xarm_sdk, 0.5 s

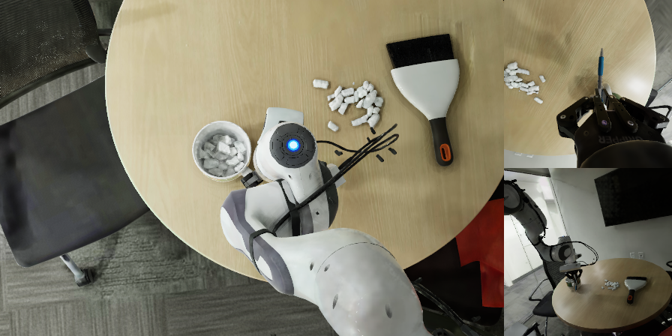R 570 67 105, 6 8 -99, -50 87 4, 14. Camera 366 109 1402, 16 -1 -99, -12 -99 -1
arm.set_servo_cartesian([570.0, 66.9, 105.1, 177.6, 5.5, -150.3])
arm.set_gripper_position(133)

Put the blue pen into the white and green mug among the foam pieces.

arm.set_servo_cartesian([627.3, 155.1, 177.9, 177.5, 26.6, -135.0])
arm.set_gripper_position(1)
